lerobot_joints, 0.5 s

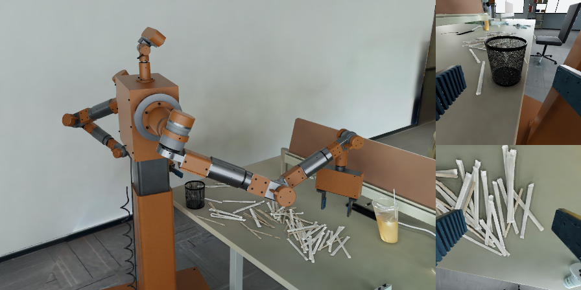R joints 155 -75 -97 -54 15 119 -36, 595 -397 128, 0 0 -100, 54 -84 0, 88. L joints -31 -50 133 -136 14 -4 7, 134 159 98, 50 -83 -24, -86 -51 0, 88. Torso joints 140. Base. Camera -349 -1537 895, 36 87 -34, 92 -38 0
{"right_j1.pos": 155.3, "right_j2.pos": -75.1, "right_j3.pos": -96.9, "right_j4.pos": -54.0, "right_j5.pos": 14.5, "right_j6.pos": 118.5, "right_j7.pos": -36.4, "right_grip.pos": 100, "left_j1.pos": -31.4, "left_j2.pos": -50.1, "left_j3.pos": 132.6, "left_j4.pos": -136.0, "left_j5.pos": 13.5, "left_j6.pos": -3.9, "left_j7.pos": 6.6, "left_grip.pos": 100, "t1.pos": 140.4, "forward.pos": 0.0, "left.pos": 0.0, "turn_left.pos": 0.0}

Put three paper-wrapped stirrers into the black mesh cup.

{"right_j1.pos": 155.3, "right_j2.pos": -75.1, "right_j3.pos": -96.9, "right_j4.pos": -54.0, "right_j5.pos": 14.5, "right_j6.pos": 118.5, "right_j7.pos": -36.4, "right_grip.pos": 100, "left_j1.pos": -35.9, "left_j2.pos": -52.5, "left_j3.pos": 135.2, "left_j4.pos": -133.4, "left_j5.pos": 13.3, "left_j6.pos": -2.1, "left_j7.pos": 6.3, "left_grip.pos": 100, "t1.pos": 140.4, "forward.pos": 0.0, "left.pos": 0.0, "turn_left.pos": 0.0}
